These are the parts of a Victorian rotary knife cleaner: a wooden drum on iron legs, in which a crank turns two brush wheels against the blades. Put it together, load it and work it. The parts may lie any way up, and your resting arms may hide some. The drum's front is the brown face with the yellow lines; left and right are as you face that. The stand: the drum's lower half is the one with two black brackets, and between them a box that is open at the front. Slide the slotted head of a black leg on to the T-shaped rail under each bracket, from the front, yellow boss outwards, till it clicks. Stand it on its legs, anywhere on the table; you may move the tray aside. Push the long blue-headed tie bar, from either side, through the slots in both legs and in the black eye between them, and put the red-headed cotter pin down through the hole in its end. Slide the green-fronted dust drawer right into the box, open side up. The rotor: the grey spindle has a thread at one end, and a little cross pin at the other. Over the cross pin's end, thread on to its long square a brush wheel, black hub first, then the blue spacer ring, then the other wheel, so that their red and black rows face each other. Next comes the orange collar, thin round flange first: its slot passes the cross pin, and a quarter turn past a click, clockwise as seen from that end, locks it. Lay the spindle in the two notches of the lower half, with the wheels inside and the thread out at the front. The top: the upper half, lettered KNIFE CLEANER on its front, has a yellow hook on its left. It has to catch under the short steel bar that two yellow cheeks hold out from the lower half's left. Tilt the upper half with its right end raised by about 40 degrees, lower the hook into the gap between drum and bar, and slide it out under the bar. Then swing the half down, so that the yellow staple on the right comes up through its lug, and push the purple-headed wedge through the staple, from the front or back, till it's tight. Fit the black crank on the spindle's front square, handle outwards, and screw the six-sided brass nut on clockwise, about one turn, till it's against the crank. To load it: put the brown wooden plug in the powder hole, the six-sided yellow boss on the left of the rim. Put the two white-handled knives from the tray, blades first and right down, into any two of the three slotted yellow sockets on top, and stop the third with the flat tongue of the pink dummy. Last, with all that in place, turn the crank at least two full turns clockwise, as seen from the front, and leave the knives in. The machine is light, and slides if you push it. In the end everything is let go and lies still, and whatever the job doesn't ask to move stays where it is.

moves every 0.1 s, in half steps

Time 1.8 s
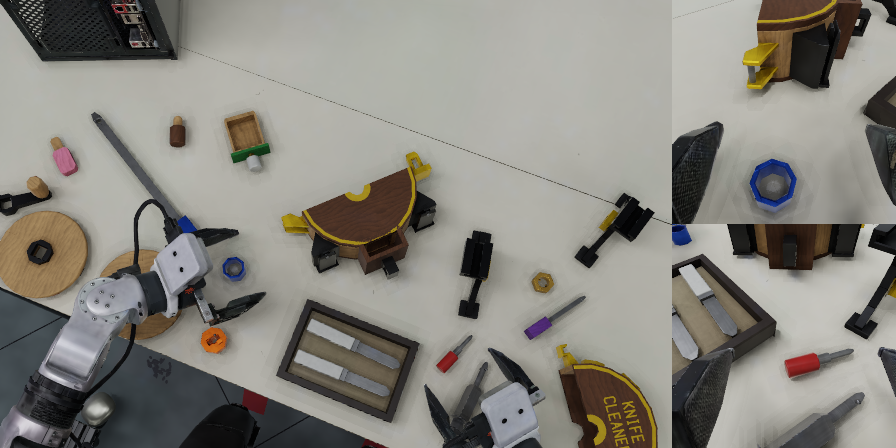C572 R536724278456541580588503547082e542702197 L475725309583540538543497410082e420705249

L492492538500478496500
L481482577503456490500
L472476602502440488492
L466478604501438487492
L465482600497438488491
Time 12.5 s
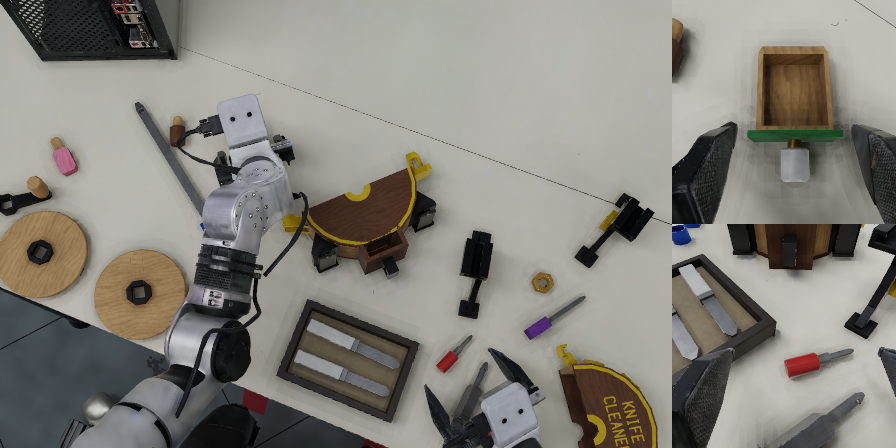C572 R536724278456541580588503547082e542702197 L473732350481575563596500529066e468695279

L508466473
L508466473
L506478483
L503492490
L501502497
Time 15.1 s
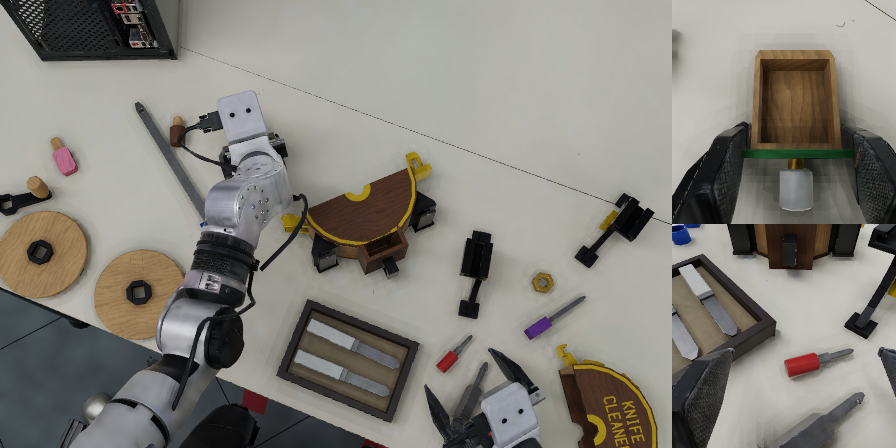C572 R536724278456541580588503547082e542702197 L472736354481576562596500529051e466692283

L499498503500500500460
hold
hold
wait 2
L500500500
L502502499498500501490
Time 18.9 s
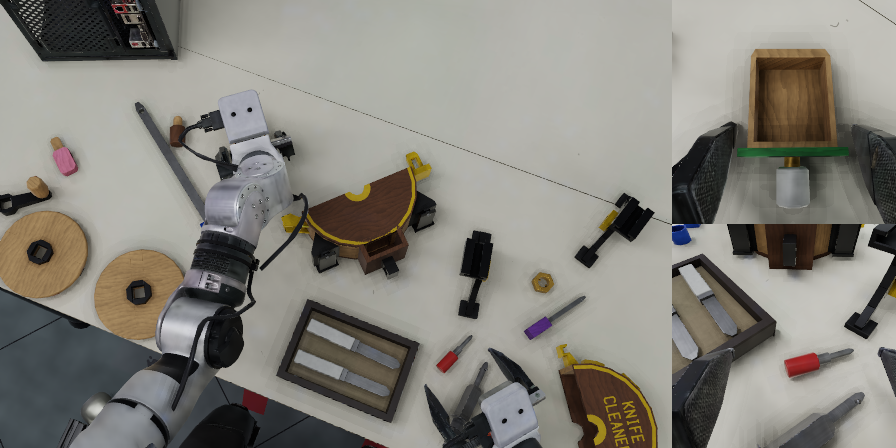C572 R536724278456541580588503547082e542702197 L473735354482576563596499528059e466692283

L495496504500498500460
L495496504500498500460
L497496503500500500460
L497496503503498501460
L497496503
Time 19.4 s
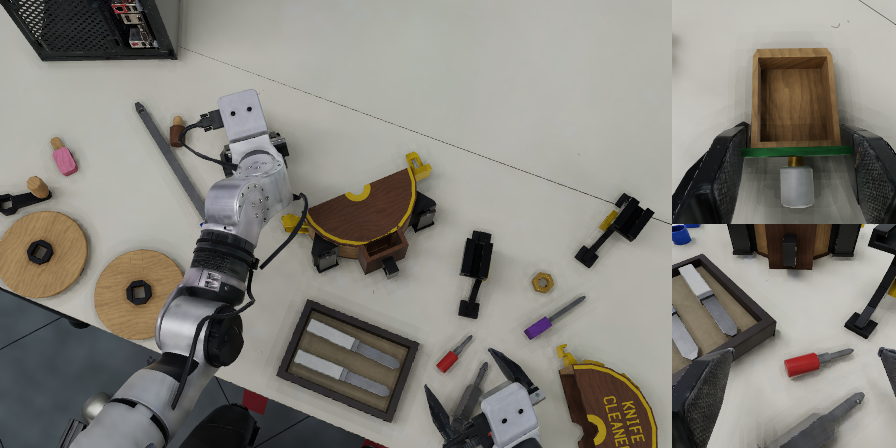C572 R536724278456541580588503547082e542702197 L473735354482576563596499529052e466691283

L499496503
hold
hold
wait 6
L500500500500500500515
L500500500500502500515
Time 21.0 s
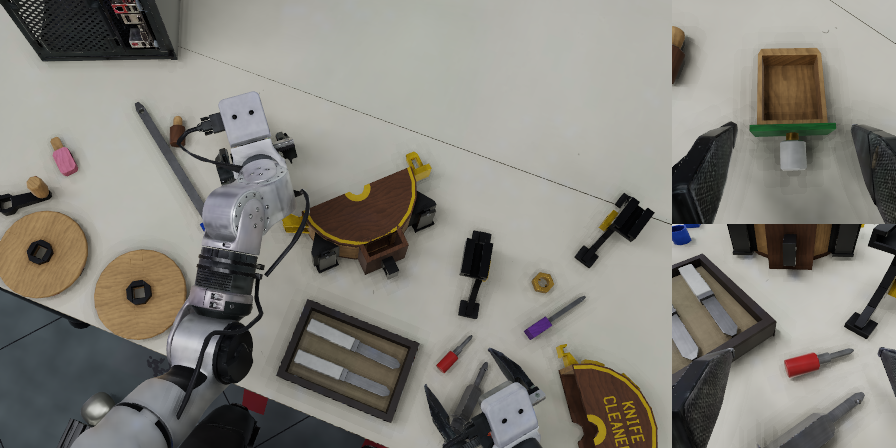C572 R536724278456541580588503547082e542702197 L474729350482575564596499528066e468695279

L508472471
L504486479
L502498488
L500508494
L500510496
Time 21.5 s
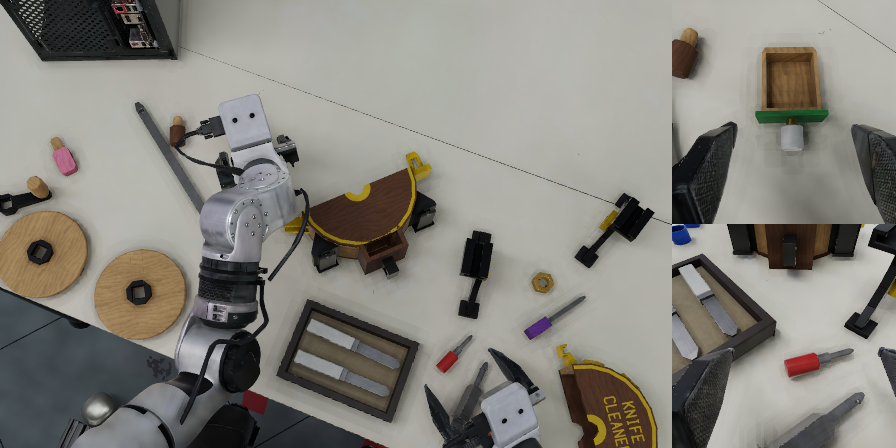C572 R536724278456541580588503547082e542702197 L475725348481574564596499529066e470696277

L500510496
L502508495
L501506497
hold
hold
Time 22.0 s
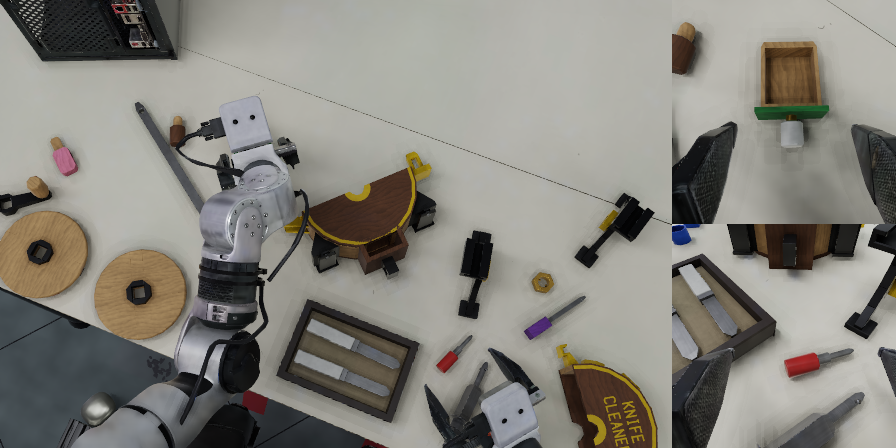C572 R536724278456541580588503547082e542702197 L475726347482575564596499528066e471697277

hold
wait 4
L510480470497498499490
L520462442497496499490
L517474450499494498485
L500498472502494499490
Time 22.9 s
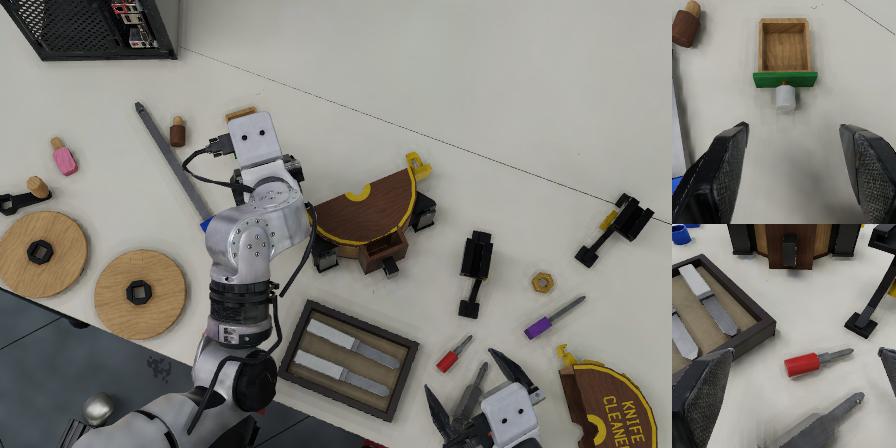C572 R536724278456541580588503547082e542702197 L478723340481576562595499530050e474698273

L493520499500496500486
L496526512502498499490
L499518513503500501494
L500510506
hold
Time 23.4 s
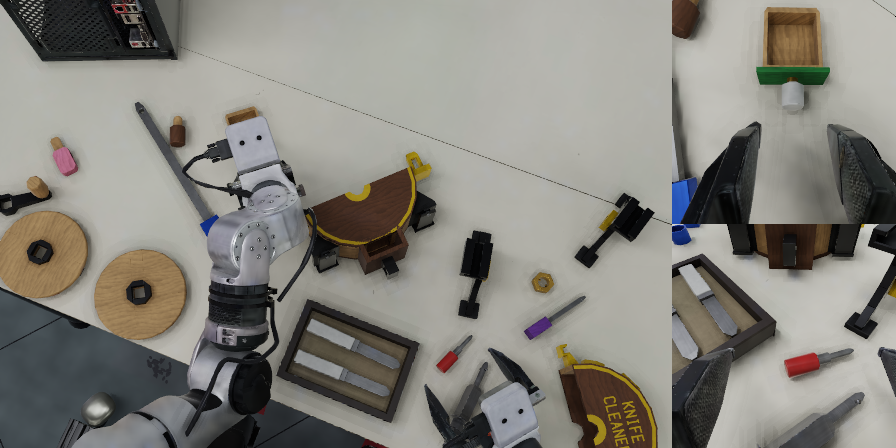C572 R536724278456541580588503547082e542702197 L477727341481576562595499531038e473699272

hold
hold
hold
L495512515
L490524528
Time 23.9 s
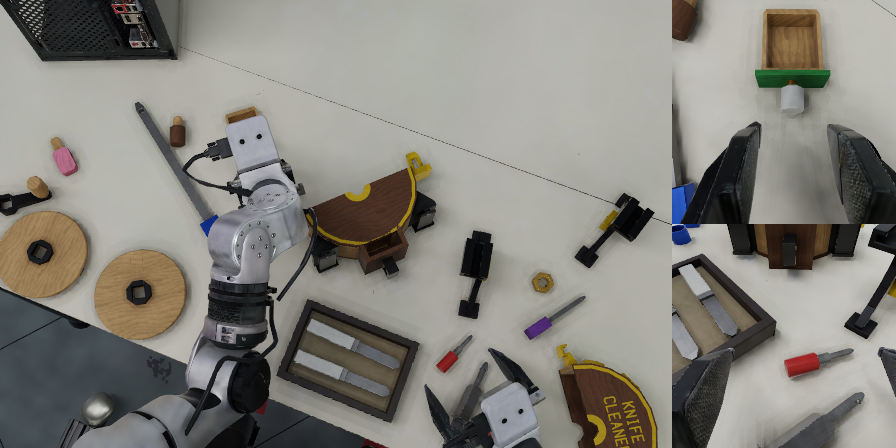C572 R536724278456541580588503547082e542702197 L477728342481576562595499531038e473699273

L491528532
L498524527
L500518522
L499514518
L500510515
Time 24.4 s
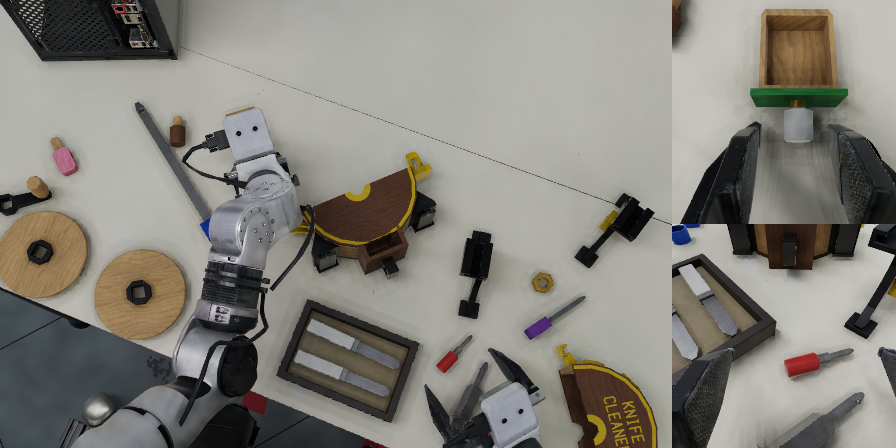C572 R536724278456541580588503547082e542702197 L475734347480576562595500531038e469698276

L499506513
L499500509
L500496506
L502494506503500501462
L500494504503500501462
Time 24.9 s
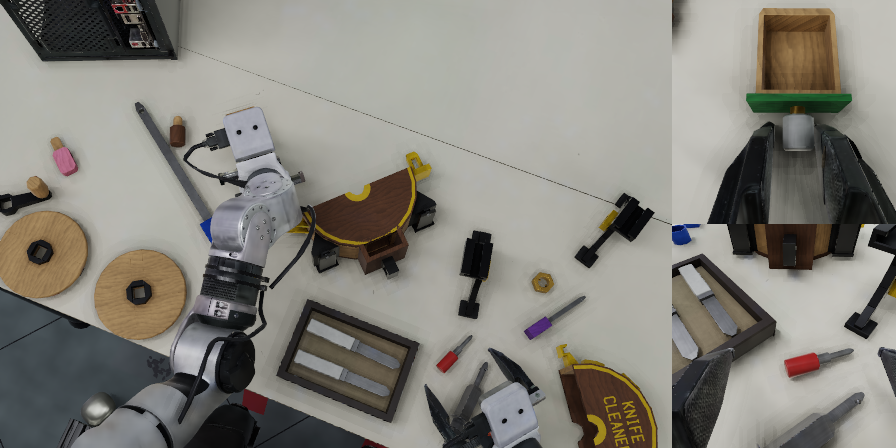C572 R536724278456541580588503547082e542702197 L475736348480576562595500531019e469697277

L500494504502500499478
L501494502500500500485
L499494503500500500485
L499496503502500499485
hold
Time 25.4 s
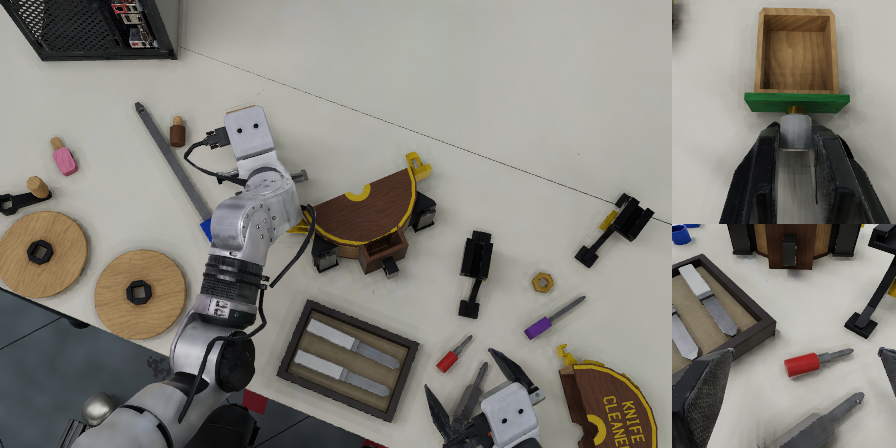C572 R536724278456541580588503547082e542702197 L475735348480576562595500531015e469697278

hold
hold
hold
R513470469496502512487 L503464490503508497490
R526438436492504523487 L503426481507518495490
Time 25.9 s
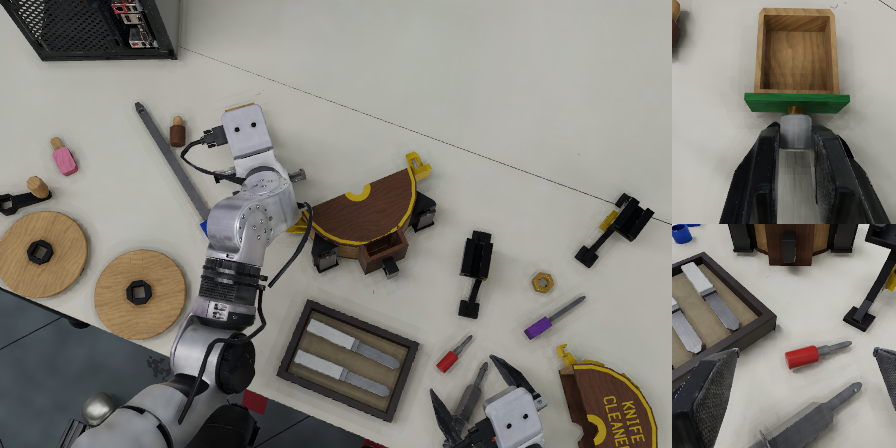C572 R538723274455542579588507546073e542701196 L474731348482575564596499529015e468698277

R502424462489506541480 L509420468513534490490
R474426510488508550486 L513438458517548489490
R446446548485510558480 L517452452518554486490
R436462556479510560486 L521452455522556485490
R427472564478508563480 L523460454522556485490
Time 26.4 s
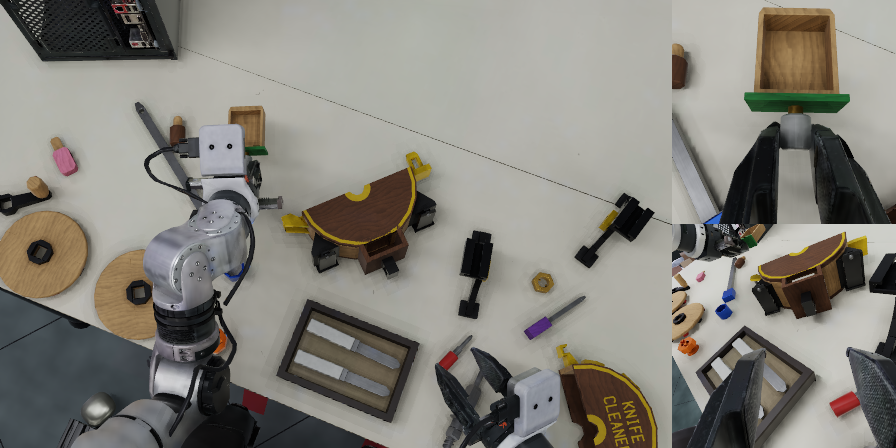C572 R532709281449530580583542537041e544701202 L474720339510566574599489496015e460706271

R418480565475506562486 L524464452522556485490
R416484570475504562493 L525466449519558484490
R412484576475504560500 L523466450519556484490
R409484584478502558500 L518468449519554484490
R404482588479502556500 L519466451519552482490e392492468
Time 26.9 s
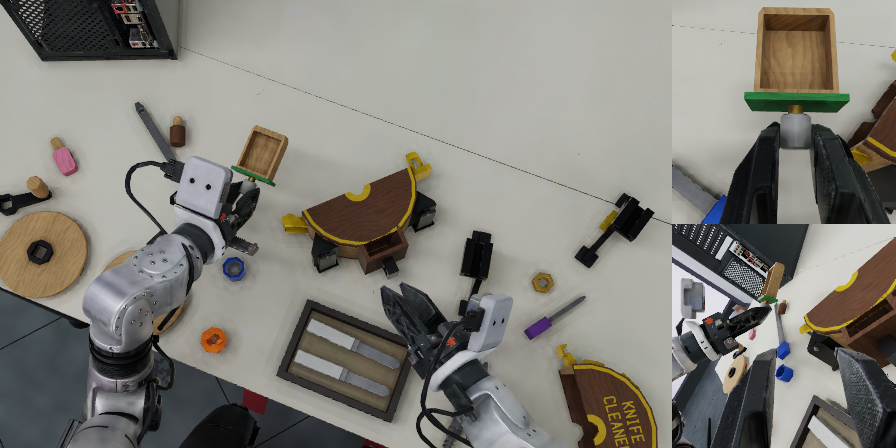C572 R516704298444519581560576524031e536710222 L476714330543554572589485458015e443710267

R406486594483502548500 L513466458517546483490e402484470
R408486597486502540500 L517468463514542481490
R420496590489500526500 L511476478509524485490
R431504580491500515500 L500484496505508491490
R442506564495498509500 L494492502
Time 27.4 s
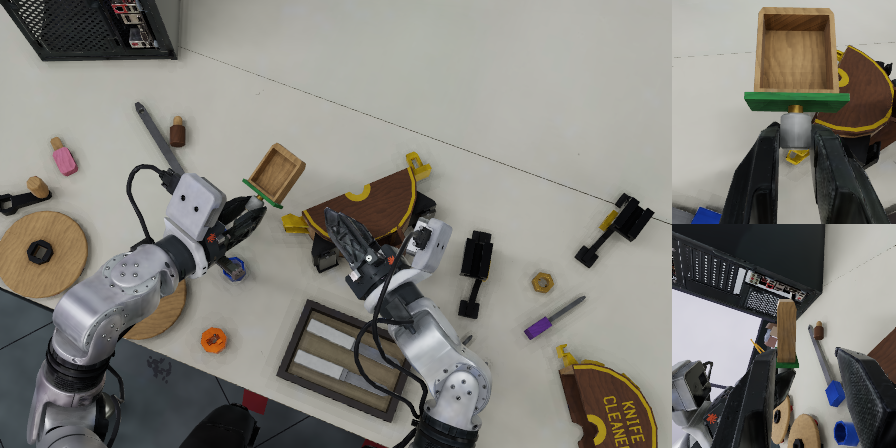C572 R500702318444511582537592513031e523709239 L479709322565543562574483435015e429707262

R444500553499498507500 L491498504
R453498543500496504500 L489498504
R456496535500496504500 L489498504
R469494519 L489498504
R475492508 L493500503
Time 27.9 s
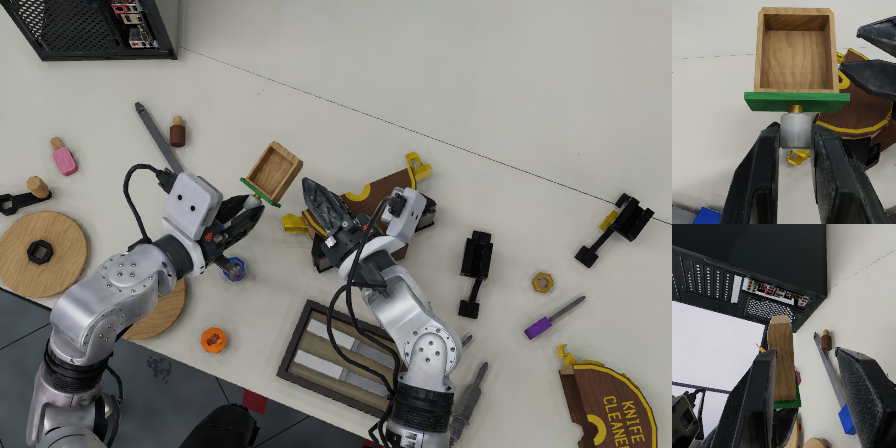C572 R494703328445511583533594510031e520705246 L479708323565542563574482435015e429707262

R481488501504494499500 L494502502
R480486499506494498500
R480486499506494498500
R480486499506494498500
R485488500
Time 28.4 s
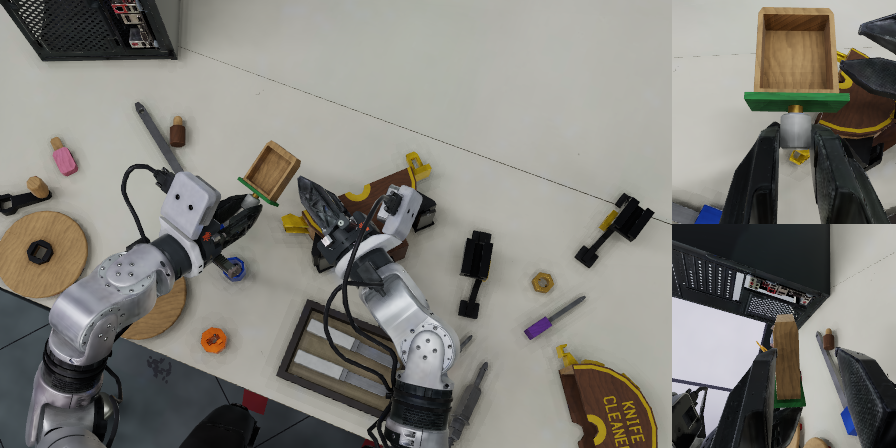C572 R492703328444510582533594511031e520705246 L478709323565542563574482436015e429707262

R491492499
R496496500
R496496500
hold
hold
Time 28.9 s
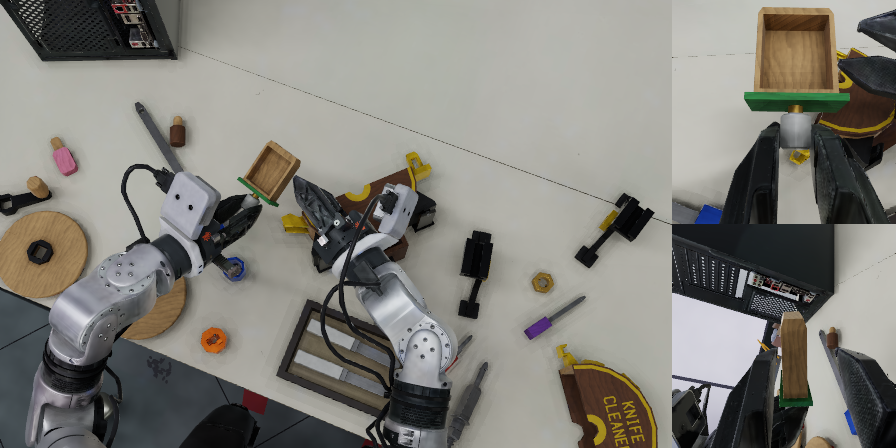C572 R491702328443509581533593513031e520704247 L478709323565542563574482436015e428707262

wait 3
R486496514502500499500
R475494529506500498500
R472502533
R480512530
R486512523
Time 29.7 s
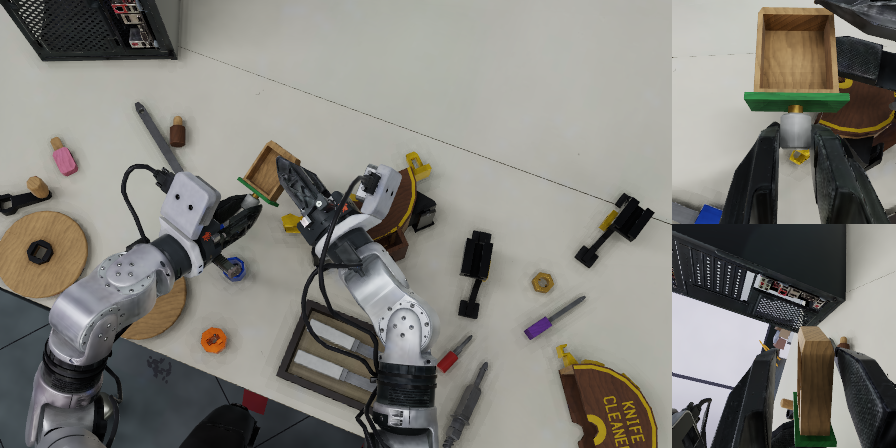C572 R486700334442507581534593516031e518701251 L478709323565542563574482436015e428707262

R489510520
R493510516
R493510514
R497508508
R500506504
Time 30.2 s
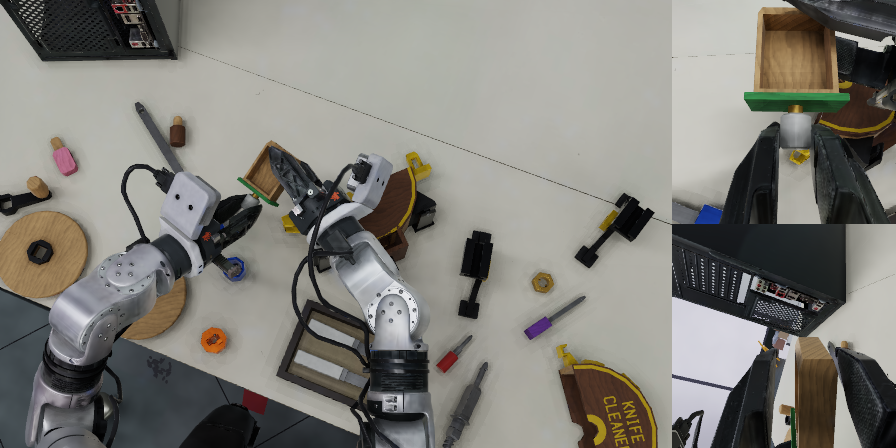C572 R484701336442507581534593515031e517698254 L478709323565542563574482436015e428707262

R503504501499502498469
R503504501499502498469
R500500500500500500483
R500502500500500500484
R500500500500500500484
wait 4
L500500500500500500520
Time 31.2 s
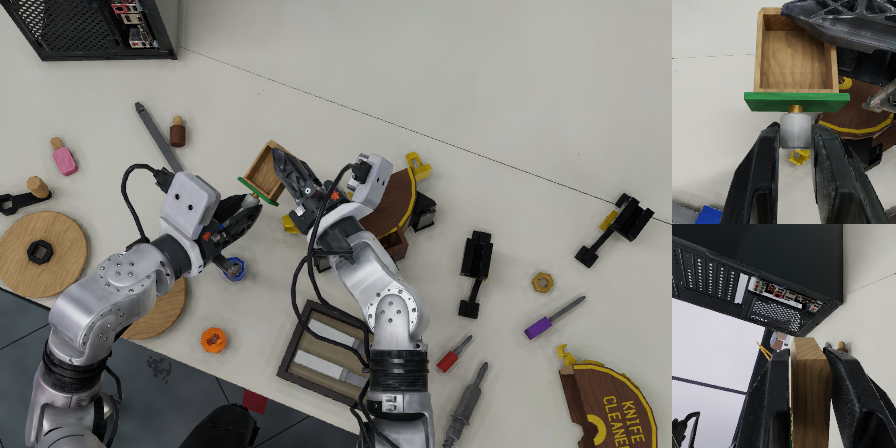C572 R484701337443508582535593515017e517698254 L478709323565542563574482436017e428707262

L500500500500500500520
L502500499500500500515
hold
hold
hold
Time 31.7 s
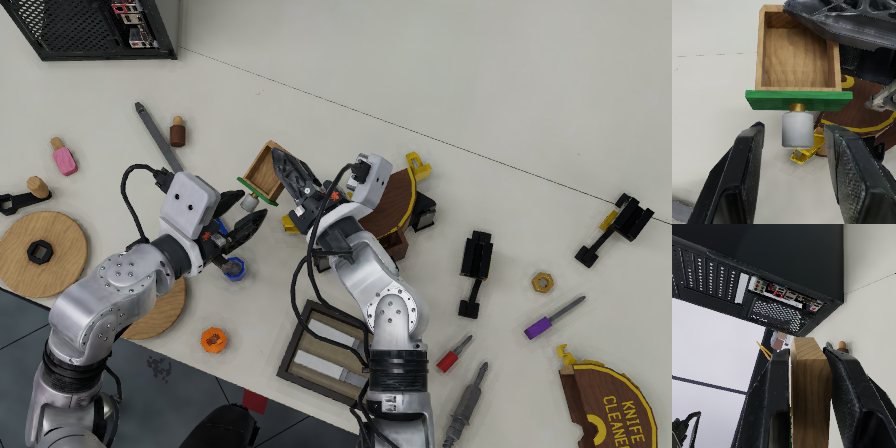C572 R484701337443508582535593515017e517698254 L478709323565542563575482436034e428707262

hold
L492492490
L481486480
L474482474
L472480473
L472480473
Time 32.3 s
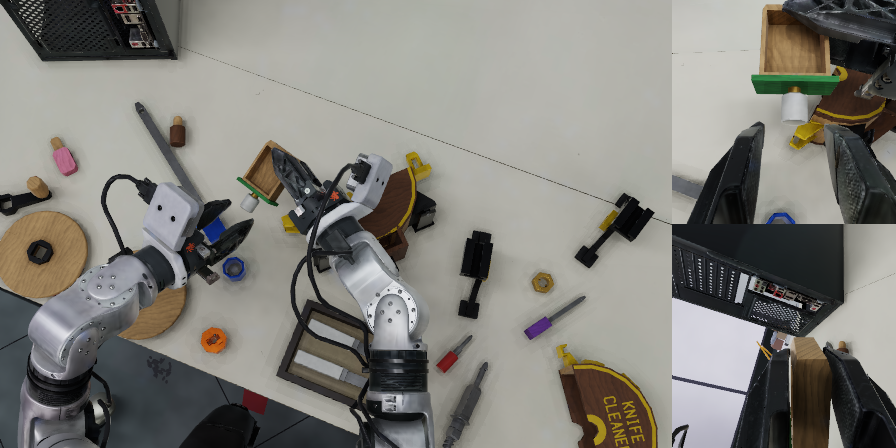C572 R484701337443508582535593515017e517698254 L474706319565542563575482436034e426707259

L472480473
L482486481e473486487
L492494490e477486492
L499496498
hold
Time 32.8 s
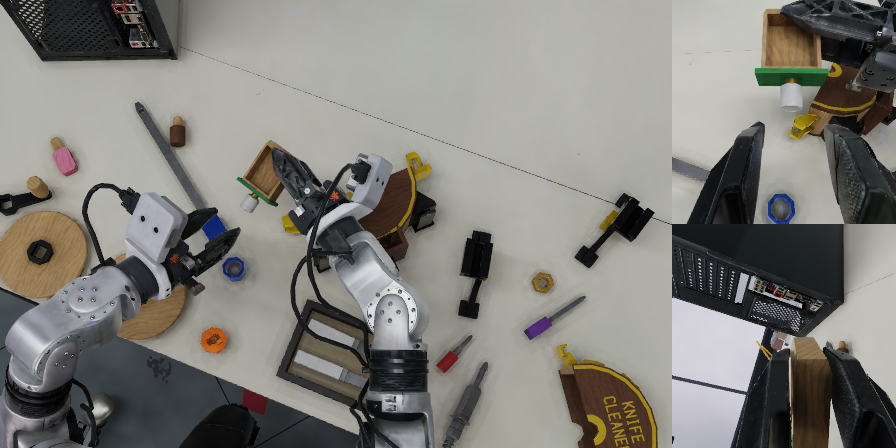C572 R484701337443508582535593515017e517698254 L471704316565542564574482435034e422705257

hold
hold
R542488481503492480490
R584476462504484457490
R606468449506476446490
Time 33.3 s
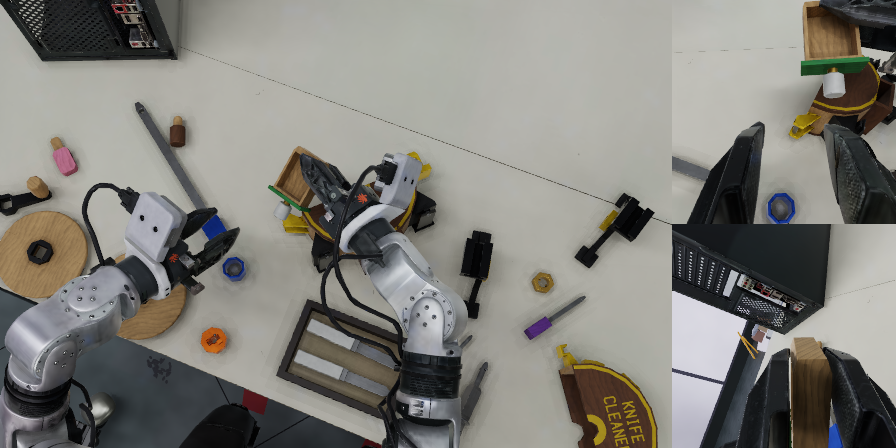C572 R495699333442517579550585518017e525697253 L471704316565542563574482436034e422705257

R598472443504472445490
R592484444500474446490
R585500444494476447490
R583520443487478445490
R589534447481484443490
